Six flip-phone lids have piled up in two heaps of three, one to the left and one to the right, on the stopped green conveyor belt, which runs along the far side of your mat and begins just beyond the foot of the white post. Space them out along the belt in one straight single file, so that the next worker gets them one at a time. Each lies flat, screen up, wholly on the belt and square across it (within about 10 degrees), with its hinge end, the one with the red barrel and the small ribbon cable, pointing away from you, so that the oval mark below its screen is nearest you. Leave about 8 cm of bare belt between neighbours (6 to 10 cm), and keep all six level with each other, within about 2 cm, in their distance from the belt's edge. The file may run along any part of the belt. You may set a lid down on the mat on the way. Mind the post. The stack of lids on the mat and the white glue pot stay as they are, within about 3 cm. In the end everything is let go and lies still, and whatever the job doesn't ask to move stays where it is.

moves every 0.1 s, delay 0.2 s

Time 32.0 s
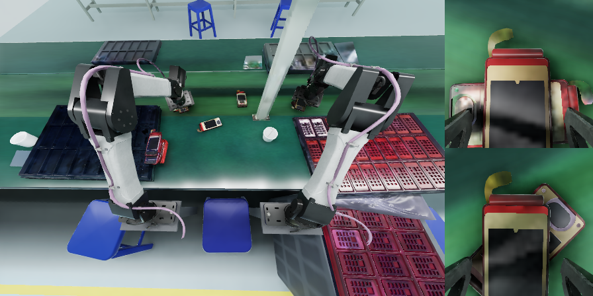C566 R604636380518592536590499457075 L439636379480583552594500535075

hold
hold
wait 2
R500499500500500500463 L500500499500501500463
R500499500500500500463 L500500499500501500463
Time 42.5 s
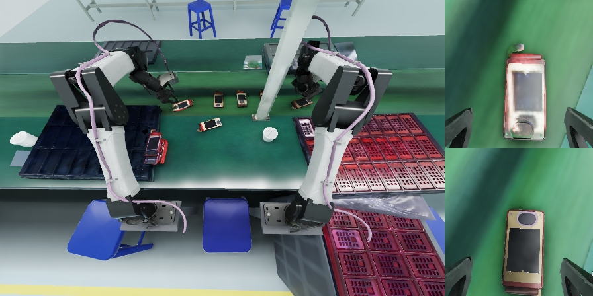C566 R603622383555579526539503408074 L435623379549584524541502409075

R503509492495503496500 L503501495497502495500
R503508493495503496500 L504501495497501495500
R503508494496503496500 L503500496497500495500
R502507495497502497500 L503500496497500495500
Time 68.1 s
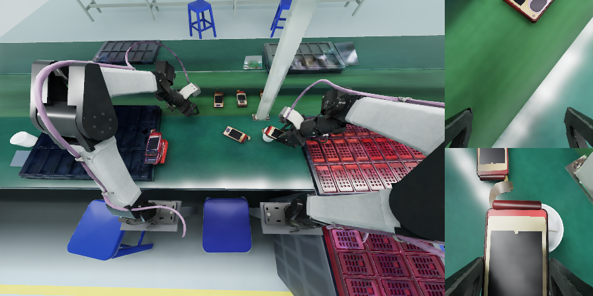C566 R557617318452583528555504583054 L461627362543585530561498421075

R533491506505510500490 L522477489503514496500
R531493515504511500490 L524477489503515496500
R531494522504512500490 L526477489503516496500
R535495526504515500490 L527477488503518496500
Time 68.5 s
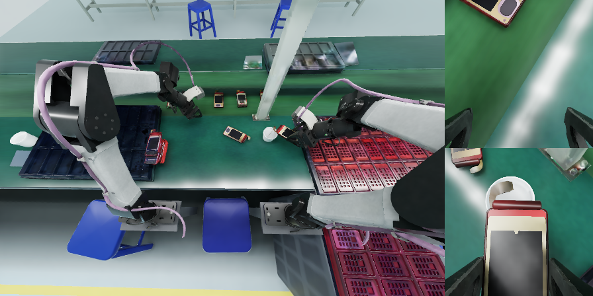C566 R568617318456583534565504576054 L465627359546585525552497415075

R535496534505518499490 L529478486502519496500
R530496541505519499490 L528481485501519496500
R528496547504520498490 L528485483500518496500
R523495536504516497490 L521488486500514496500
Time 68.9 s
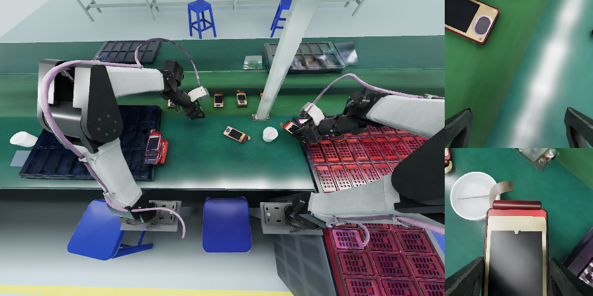C566 R576619325459583538574505567054 L471624356550584520539499408075

R518495539504515497490 L521492485499514496500
R514495542504516497490 L521493485498514497500
R515496551504517497490 L524492484498516497500
R514495543505515497490 L522491485498514496500
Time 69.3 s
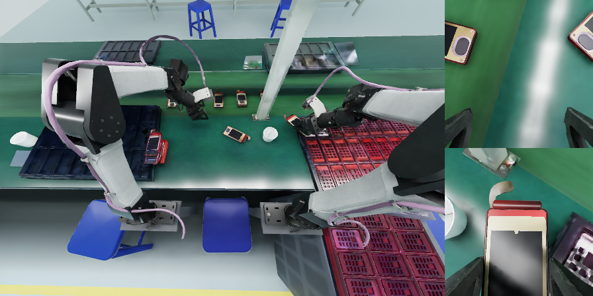C566 R580621335465583543583506556054 L477623353552584515527500404075

R516494544505516497490 L522491484498514496500
R516494546505517497490 L522491483498515496500
R516494553505518497490 L524492482498517497500
R513493543505515497490 L521491484498514496500
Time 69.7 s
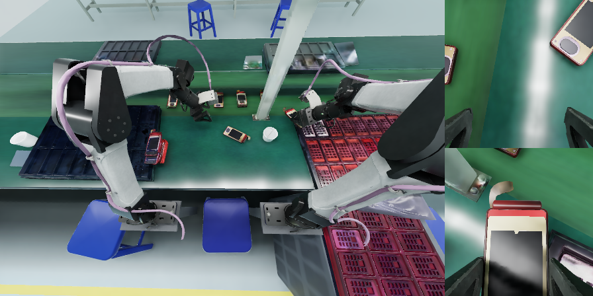C566 R582623346471584546589506545054 L482623351554584508515500401075

R514492542505515497490 L522491482497515496500
R516492545505516497490 L523491481497516496500
R516492549506517496490 L524491481497516497500
R515494551506517496490 L527492477497518497500
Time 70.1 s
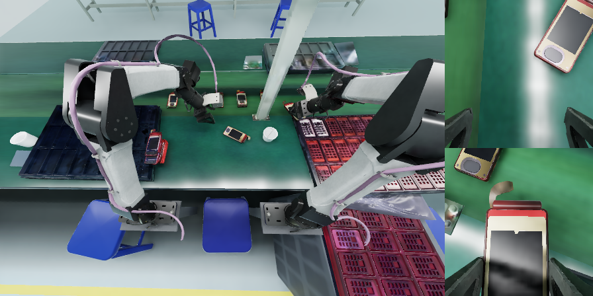C566 R583625358477585548594506534054 L487623348554584501502501400075

R515494550505518497490 L528492475496520497500
R515492544506516497490 L523492479496517497500
R515494542506516497490 L523492478496517497500
R514496540505516497490 L522492476495517497500
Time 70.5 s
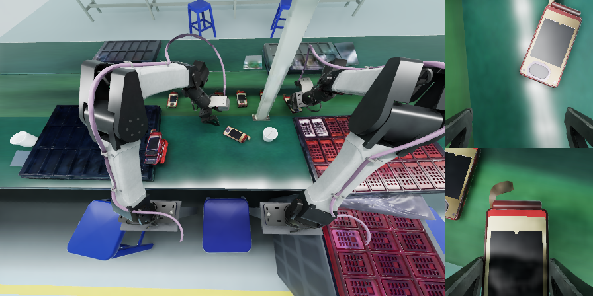C566 R585628372485585551598504522054 L494623344553584493485501401075

R513494534505513497490 L518491479495514497500
R511498530505512498490 L518491479495514496500
R511501525504511498490 L516491478495513497500
R511499524504510498490 L514491481495511497500
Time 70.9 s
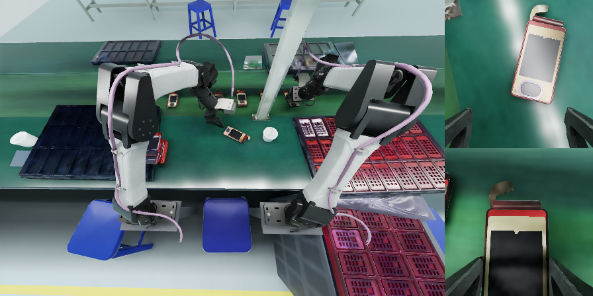C566 R587630382492585553599503511054 L500624341552584485471501404075

R510502520504508498490 L514491482495510497500
R508501515504506498490 L512491483495508497500
R508500514505505498490 L511491484495508497500
R508495514506505497490 L509491485495506497500
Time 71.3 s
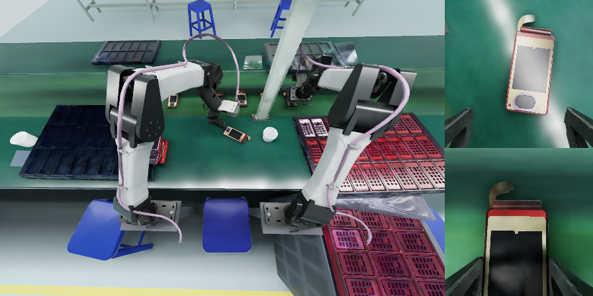C566 R588635386495585552600503505054 L503624339550584481462501408075

R507493515507504497490 L509490486495505497500
R507493514507504497490 L508491486495505497500
R507496514507503497490 L509491486495505497500
R507496512506503497490 L508491487495505497500
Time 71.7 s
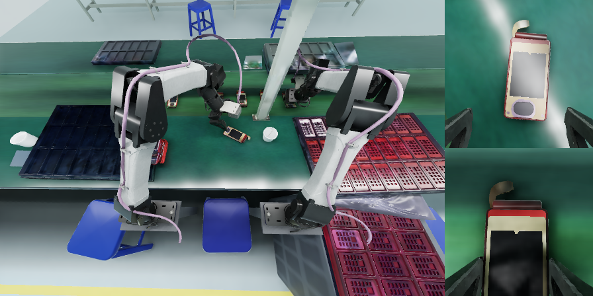C566 R588638386496586551600503503054 L505624337549584478457501410075

R506497511506503497490 L509491486494505497500
R506498509505503497490 L511490485494506497500
R505498508504503498490 L509491486494505497500
R505498507504502498490 L507491486494504498500
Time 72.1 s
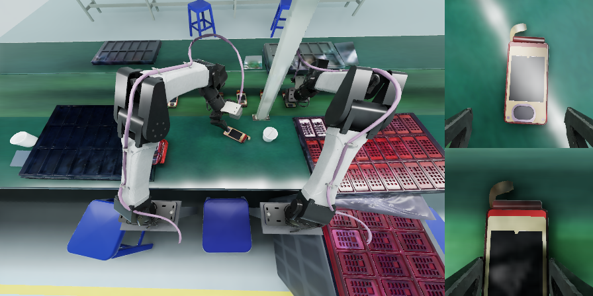C566 R589638388497585553600502502054 L507624337548584476454501411075

R505497507504502498490 L505491487494503498500
R505497507504502498490 L504490488495502498500
R505497506503502498490 L504491489495502497500
R505497506503502498490 L504491488495502497500
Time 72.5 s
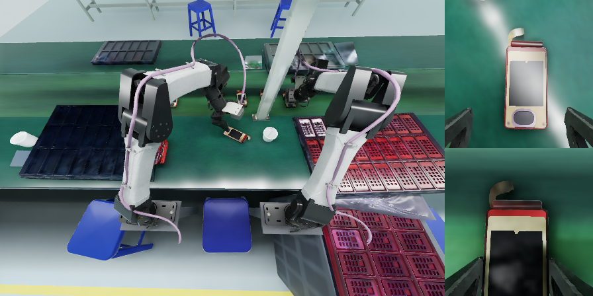C566 R589638388497584554600502502054 L507624336548584475452501412075

R504497505503502498490 L504491490496502498500
R504497504503502499490 L503493493497501498500
R502497503 L502495496
R501497502 L500498498
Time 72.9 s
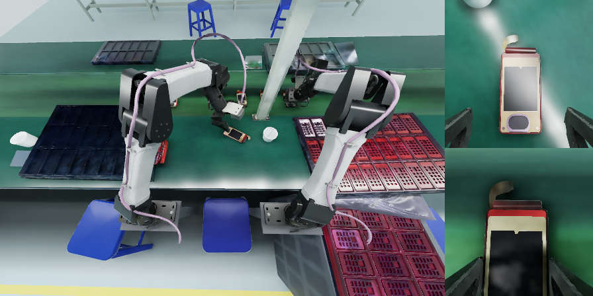C566 R589638389498584555600501501054 L508622334548583472451499413075

R501498501
R500498501
R500498500
hold
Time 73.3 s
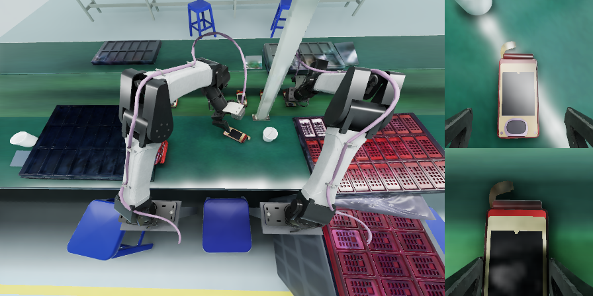C566 R590638389499583556600501500054 L509622333549582470451498413075

hold
R500498500
R500497500
R500497500
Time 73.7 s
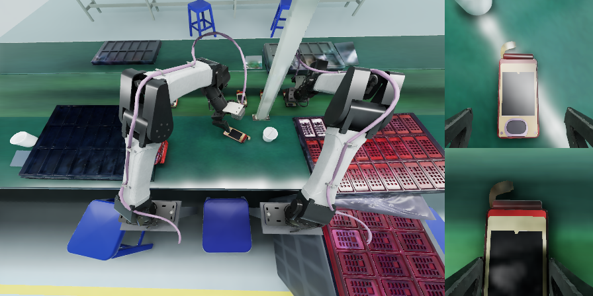C566 R590638389499583556600501500054 L509622333549582470451498413075

R500497500
R500498500
R500498500 L500499502
R500498500 L500498502
R500497500 L500498502
R500497500 L500498501
R500497501 L500498501
R500498501500500500518 L500498501
R500497501500500500518
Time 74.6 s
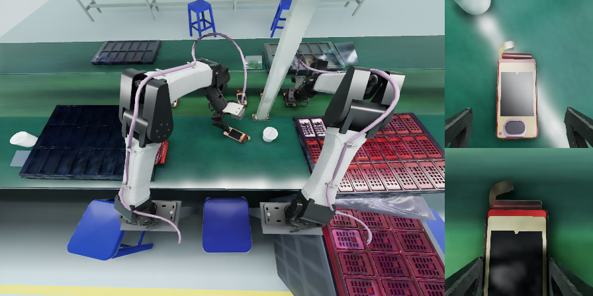C566 R590638389499583556600501500054 L509622333549582470451497413075

R500498501500500500514
R500498501
R500498500
R500498501
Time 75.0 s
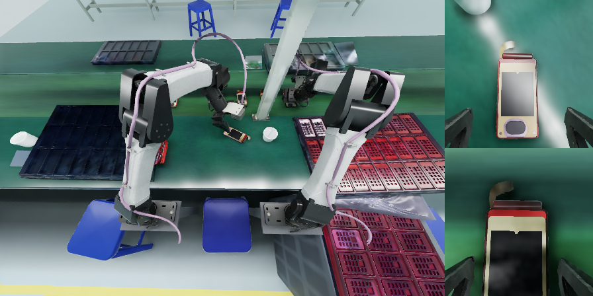C566 R590638389499583556600501500070 L509622333549582470451498413075

R500492501 L501502500
R500487501 L502505499
R500472501 L504510498
R500458502 L505514497
R501459502 L505512497
R501453496 L508516496
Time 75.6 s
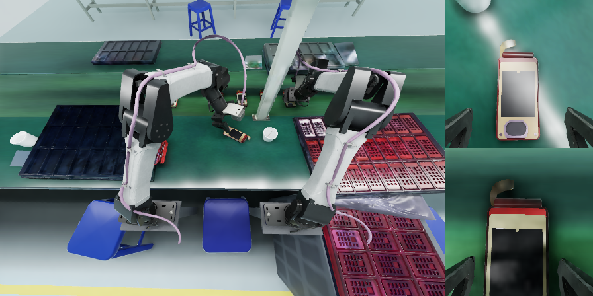C566 R590637389499584554600501500070 L509624333549582470451498413075

R500457488 L509519496
R500467485 L509519496
R499475482499500500506 L507520496
R499484480498500500506 L505520497
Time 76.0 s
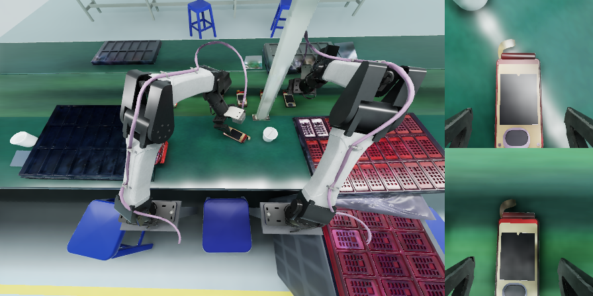C566 R589622388500582557600500500070 L511628332550582471450500413075

R499491479 L504521497
R500492483 L503519497
R502491486 L503520496498500502500
R503491488 L502521495497500503500
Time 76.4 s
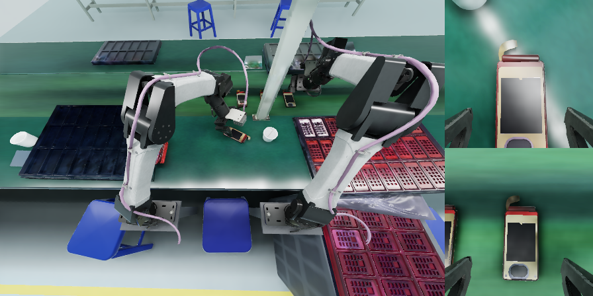C566 R588618384499583556600501500075 L512629332551582472450501413075

R503492488 L501522495496500503500
R503492488 L501524495496500503500
R503493490 L500525495496499503500
R503493490 L500527495496499503500
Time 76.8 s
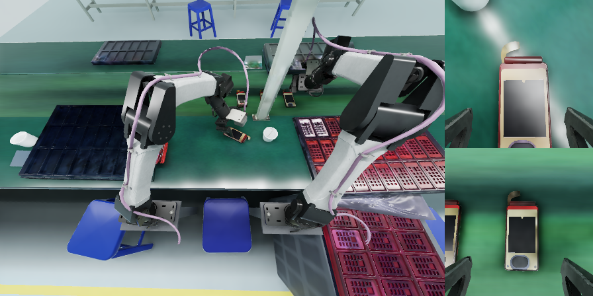C566 R588615382499583556600501500075 L513630332551582473450503414075

R503493491 L499528494495499503500
R503495491 L499526494495500503500
R503496493 L499525493495500504500
R502498494 L499523493495500504500
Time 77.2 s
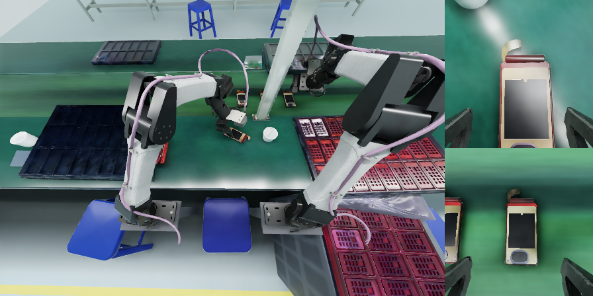C566 R588614380500583556600501499075 L513631333551582474450504414075

R502499495 L499521493496500503500
R502499495 L499521494496500503500
R502498496 L499521494495499503500
R502497497 L499518494496499503500
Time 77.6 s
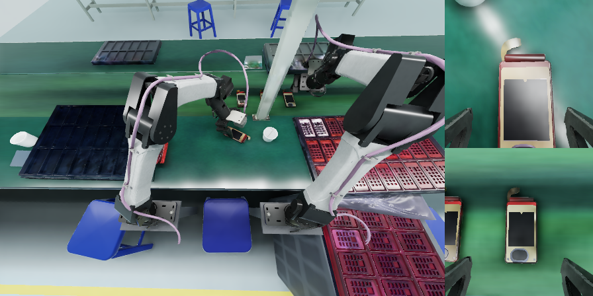C566 R589614380500583556600501499075 L513632332551582473450503414075

R501497498 L499512496497499502500
L500504498
hold
hold
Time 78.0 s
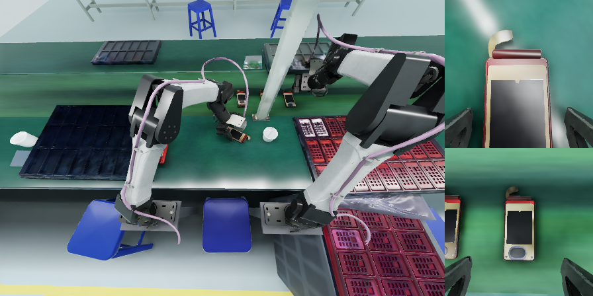C566 R589613379500583556600500500075 L512637331549582470450498413075

hold
hold
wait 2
L499499500500500500463
L499499500500500500463
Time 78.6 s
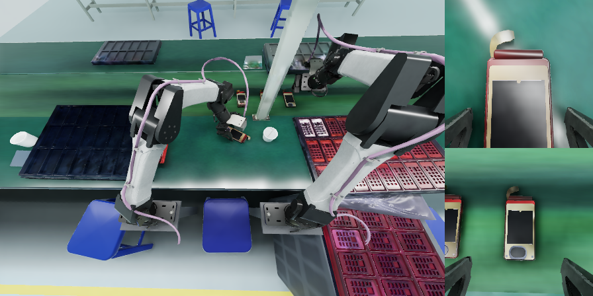C566 R589613379500583556600500500075 L513637331549582470450498413075

L499499500500500500480
L500499500500501500485
L500499500500500500485
L500499500500500500485
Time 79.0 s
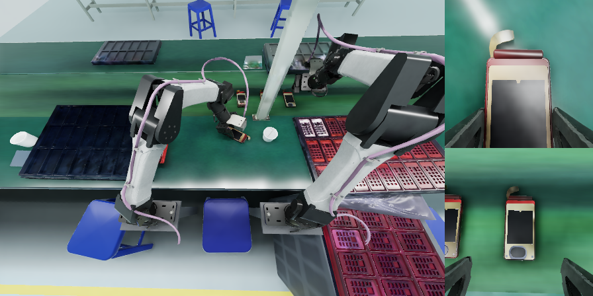C566 R589613379500583556600500500075 L513637331549582470450498413054

L500493500
L500487500
L498474502500495500490
L497460504500490500490
L491458513501483500490
L486459521502477499490
L481470528503473499490
L477480535503470499490
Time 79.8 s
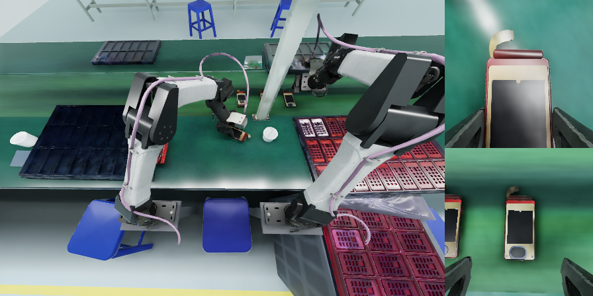C566 R589613379500583556600500500075 L511632330550582472458495409054

L477485538504469499490
L479485539505470498490
L480482540506470497490
L480480542507470497490
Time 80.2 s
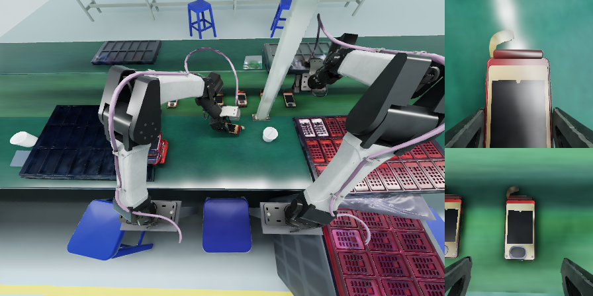C566 R589613379500583556600500500075 L503630336553583485485492401054

L480479544507470497490
L479479544507470497490
L478480543507469498490
L477480542507469498490
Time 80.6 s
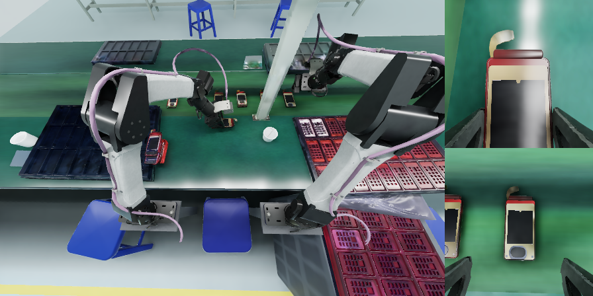C566 R589613379500583556600500500075 L496631345554584501513492401054

L477479543508469498490
L476478544508469498490
L475478544508469498490
L474477544509469498490
